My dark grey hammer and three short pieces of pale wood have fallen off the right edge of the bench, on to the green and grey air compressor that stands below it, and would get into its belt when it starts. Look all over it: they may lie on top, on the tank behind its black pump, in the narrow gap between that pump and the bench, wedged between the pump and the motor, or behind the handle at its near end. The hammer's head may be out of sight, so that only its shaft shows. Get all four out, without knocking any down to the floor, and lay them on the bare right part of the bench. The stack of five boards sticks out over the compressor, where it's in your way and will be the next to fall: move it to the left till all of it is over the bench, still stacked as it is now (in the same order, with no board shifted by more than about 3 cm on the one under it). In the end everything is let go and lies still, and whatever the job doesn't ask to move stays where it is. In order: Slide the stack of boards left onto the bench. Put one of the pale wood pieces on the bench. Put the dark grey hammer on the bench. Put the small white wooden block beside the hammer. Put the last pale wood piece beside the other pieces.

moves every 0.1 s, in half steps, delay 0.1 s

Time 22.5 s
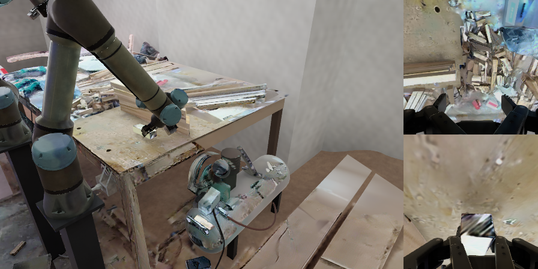C529 R437660542446573542439500421042 L338560612534587535430498571088

R500514500499500503518
R500508500499500503518
R500502500500500500518
R500502500500500500514
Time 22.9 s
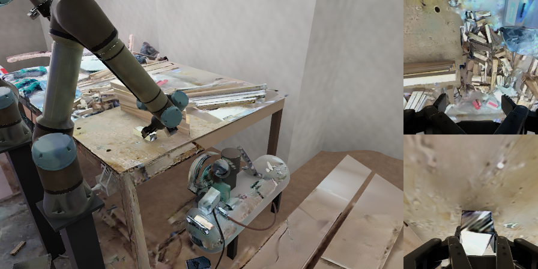C529 R437661542446573542439500421052 L338560612534587535430498571088

hold
hold
hold
hold
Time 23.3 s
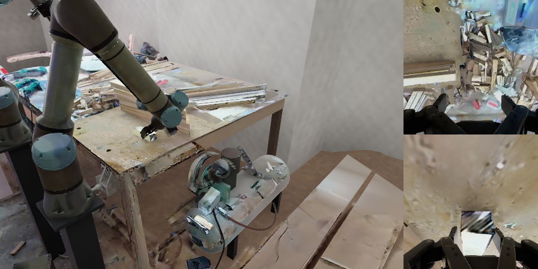C529 R436662542446573542439499421060 L338560612534587535430498571088

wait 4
R502472499
R504446498
R526424477
R546426455
R567430435
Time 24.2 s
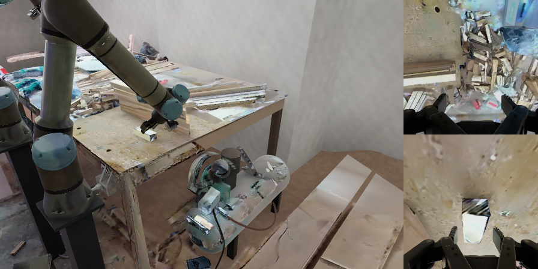C529 R439653540445573541439499421060 L338560612534587535430498571088

R570434431
R573436429
R572434430
R574428443
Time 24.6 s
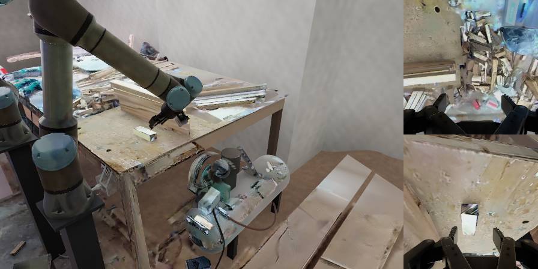C529 R451641528445573542439499421060 L338560612534587535430498571088

R575422453
R578416468
R579412474
R579412478501500497495
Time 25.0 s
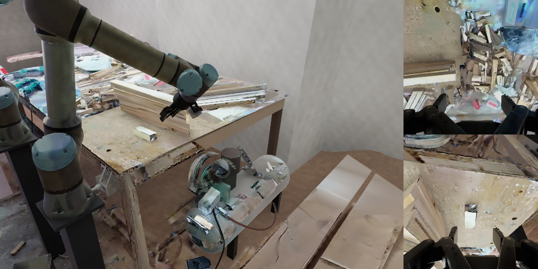C529 R467624519446573542439499421060 L338560612534587535430498571088

R579414478500500500495
R549446485500500500495
R521476493
hold
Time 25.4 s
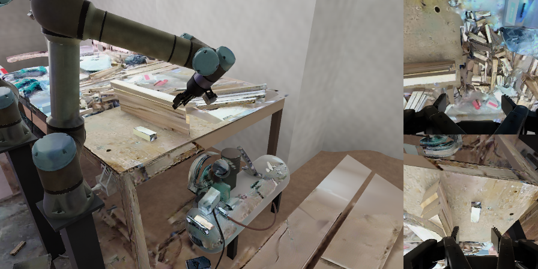C529 R477613516446573542439500421055 L338560612534587535430498571088

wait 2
R504502500499498498500
R524508503499492494500
R553518510501484488500
R582530518502474483500
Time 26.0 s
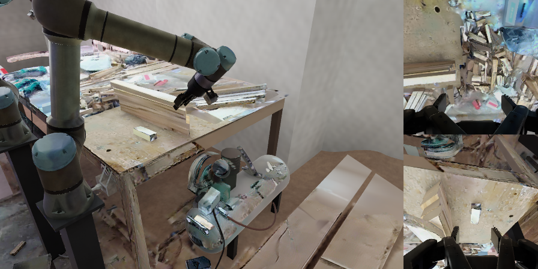C529 R480614517446574540441501419055 L338560612534587535430498571088

R604544526502466478500
R624560534499460473500
R640576541500454470500
R651590549499450469500
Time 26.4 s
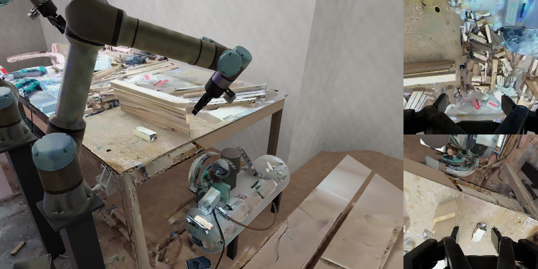C529 R499623521450582529460509409055 L338560612534587535430498571088

R658604559499446469500
R658618568498444467500
R654632572497440468500
R644640575497440468500
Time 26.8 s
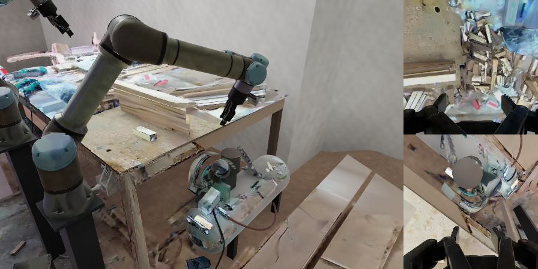C529 R531645534463592511501513401055 L338560612534587535430498571088

R632646577495442469500
R614646578494444472500
R597644575492446472500
R580636569492450477500
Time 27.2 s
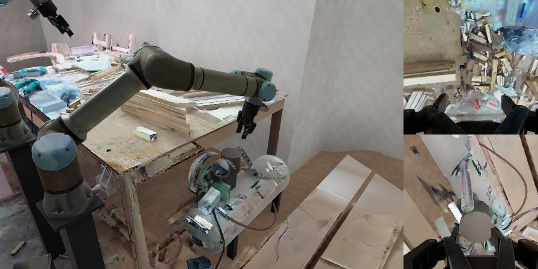C529 R552667546477597498534506406055 L338560612534587535430498571088

R561624560493456479500
R548608552493462483500
R533590541494470485500
R523568531494478489500
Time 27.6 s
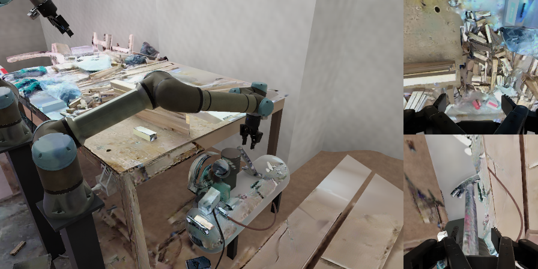C529 R564691557493599489560495420055 L338560612534587535430498571088

R509542518496486493500
R503520510498494496500
R499508503
hold
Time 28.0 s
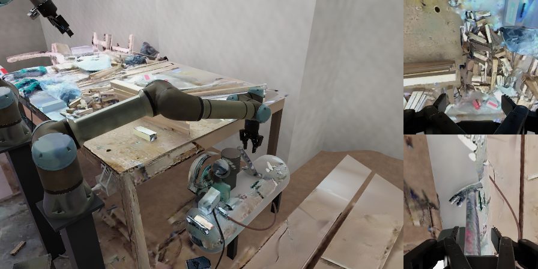C529 R565696559497599487564492424055 L338560612534587535430498571088

hold
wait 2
R498514501
R498526501
R500528500500498500500
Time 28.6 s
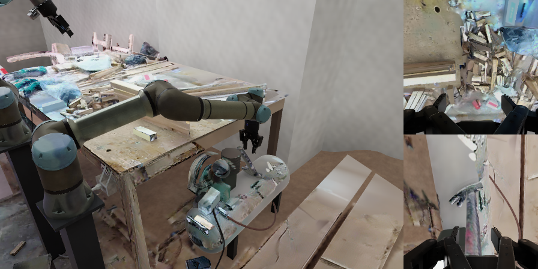C529 R565697559497599487564492424055 L338560612534587535430498571088

R500528500
R500530500
R500528500
R499528498
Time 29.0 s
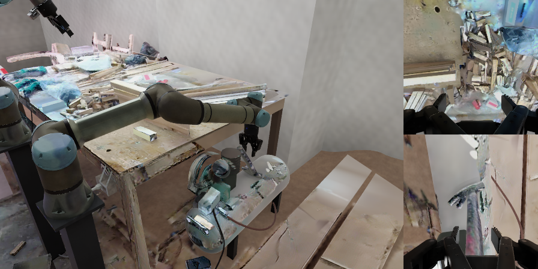C529 R565702559497599487565492424055 L338560612534587535430498571088

R499528498500498500500
R499528498
R498530496
R501528497
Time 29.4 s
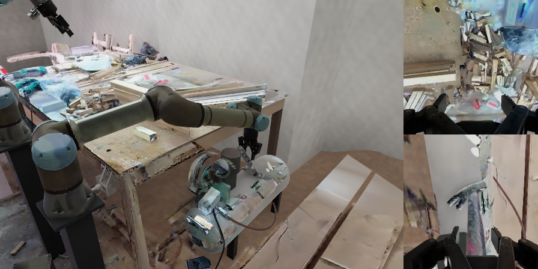C529 R565707559497599487566492425055 L338560612534587535430498571088

R500524496
R500524496
R502520495
R500524496
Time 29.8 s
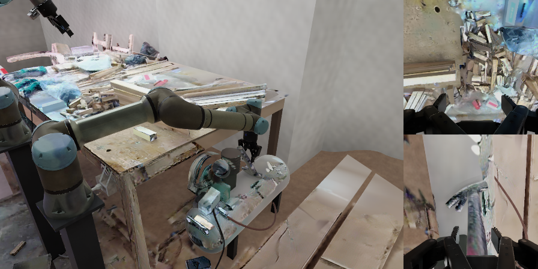C529 R565711559497599487566492425055 L338560612534587535430498571088

R502522495
R500516496498500501460
R501508497498500501460
R500500500500500500460
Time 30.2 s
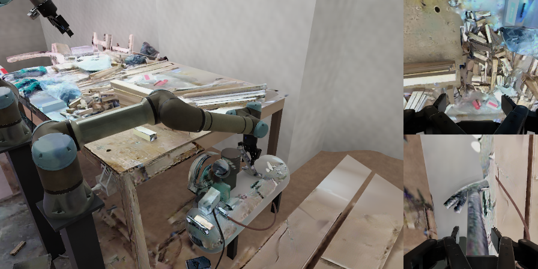C529 R565714558497599487566492425047 L338560612534587535430498571088

R500502500500500500461
R500502500500500500466
R499500498500500500466
R497500499500500500466
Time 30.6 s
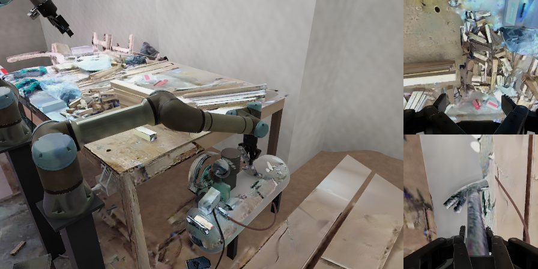C529 R565714558497599487566492425034 L338560612534587535430498571088

R500500500
R500500500
hold
hold
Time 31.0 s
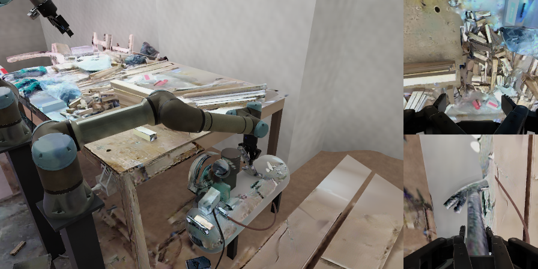C529 R565714558497599487566492425034 L338560612534587535430498571088

hold
hold
R500484500
R499468503
R501450497
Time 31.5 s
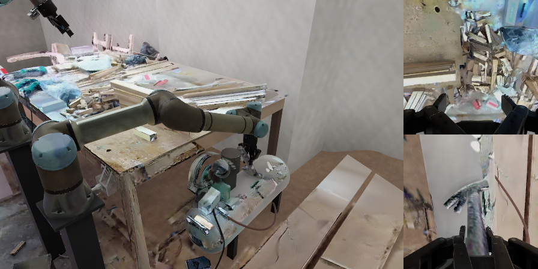C529 R565714558497599486566492425034 L338560612534587535430498571088

R504438495
R508418468
R514398445
R516384428
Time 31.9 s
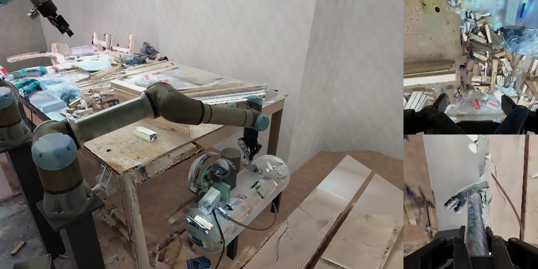C529 R564703555496599486566492425034 L338560612534587535430498571088

R516384428
R513386427
R515386426
R513386427
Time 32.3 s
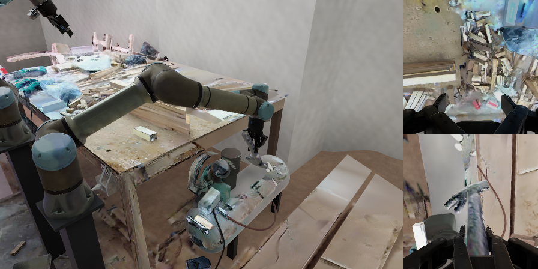C529 R566683541496599487566492425034 L338560612534587535430498571088

R512386425
R500388428504498498490
R491388428506496499490
R453402441516484500490
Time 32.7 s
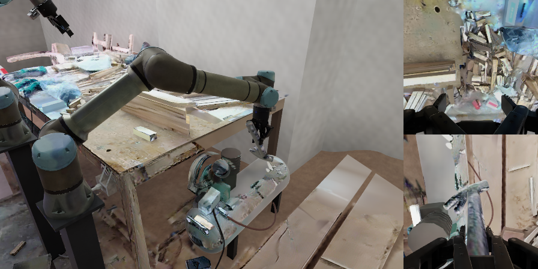C529 R567664528497599487566493425034 L338560612534587535430498571088

R426412451524476503490
R401424459530470505490
R404424460529472503490
R401426459529472503490
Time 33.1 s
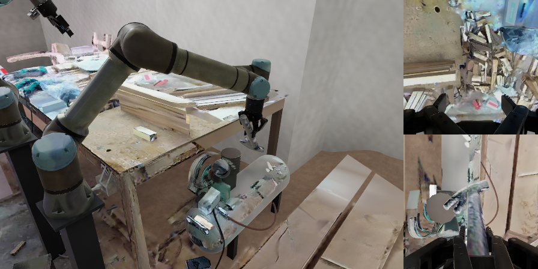C529 R553649519495600501576505436034 L338560612534587535430498571088

R401424459529472503490
R403424459531470504490
R401426459530470502490
R401426459529470503490
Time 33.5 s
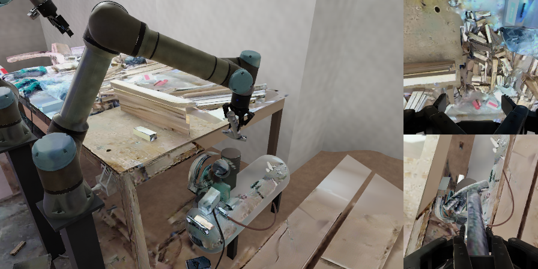C529 R535637511490598519586518453034 L338560612534587535430498571088

R400426460529472503490
R400426460530472505490
R399426459530472505490
R401426458529470503490
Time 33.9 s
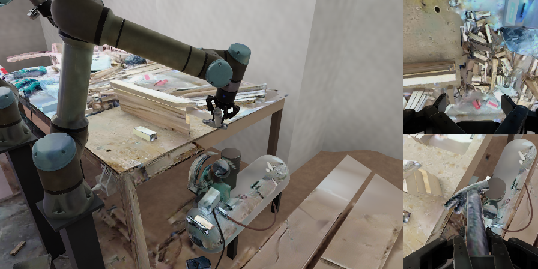C529 R516624504482592534592527474034 L338560612534587535430498571088

R401426458529470503490
R399428459529472503490
R400426460530472505490
R399428459530472505490
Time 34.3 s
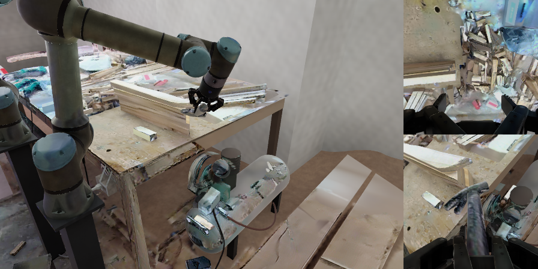C529 R497611496472584546594533497034 L338560612534587535430498571088

R399428459530470505490
R399428459529472503490
R399428459530472502490
R437454475519482501490
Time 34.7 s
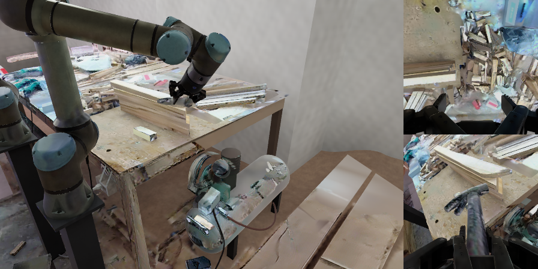C529 R478598489460574554592534520034 L338560612534587535430498571088

R474480489509492500490
hold
hold
hold
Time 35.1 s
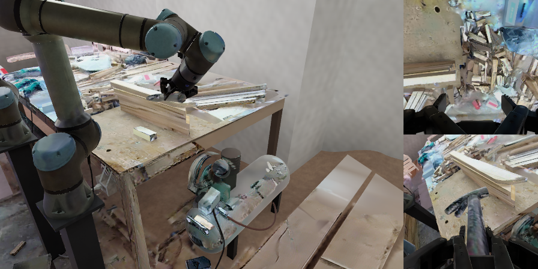C529 R472594487457570556590533528034 L338560612534587535430498571088

hold
hold
R501506506
R496526522502498499490
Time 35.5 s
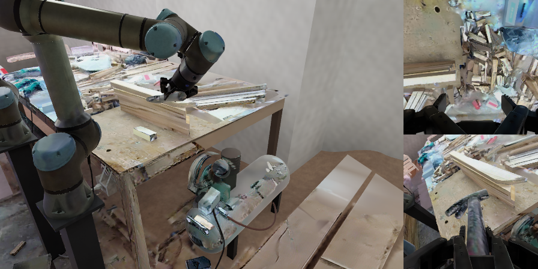C529 R473594487457571556590533528034 L338560612534587535430498571088

R485554549504494500490
R472584576509490500490
R456606596512488501490
R434620610513488500490
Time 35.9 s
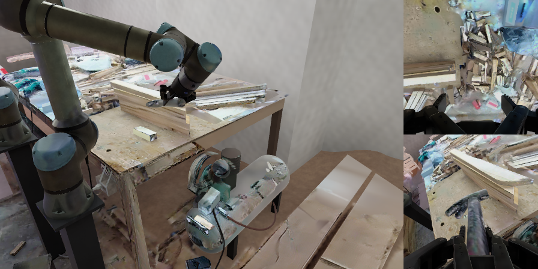C529 R470604496455569557589531532034 L338560612534587535430498571088

R407628615514486501490
R382628615515484503490
R359624606516482505490
R341612593516484505490
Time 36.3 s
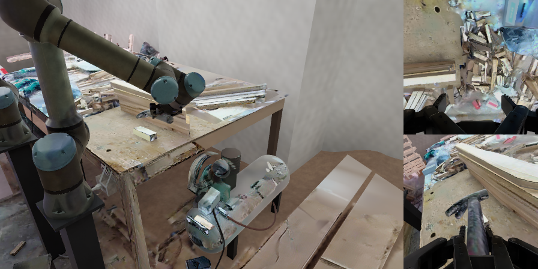C529 R452627517450563559586528543034 L338560612534587535430498571088

R332598576516484505490
R330582556514484506490
R341566537512486505490
R360550522510488506490
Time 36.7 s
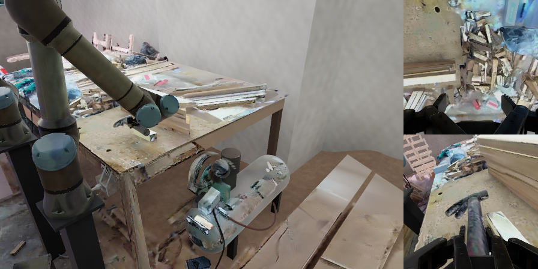C529 R423644530442556559580525554034 L338560612534587535430498571088

R392532510509492504490
R432518504506494503490
R469508501
R492502502
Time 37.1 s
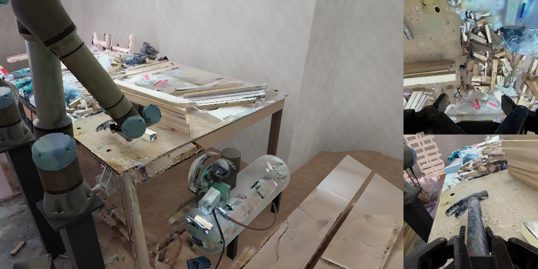C529 R405650532438551559577524560034 L338560612534587535430498571088

hold
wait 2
R500508500
R500514500
R500520500
